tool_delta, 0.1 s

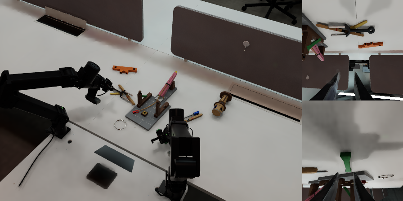R 64 1090 772, -24 85 47, -89 0 -45, 26. L -201 974 997, 46 64 61, -80 1 60, 26. Camera 1125, 0 74 67, 100 0 0

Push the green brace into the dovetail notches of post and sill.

R502499517500499500499 L500500500500500500501
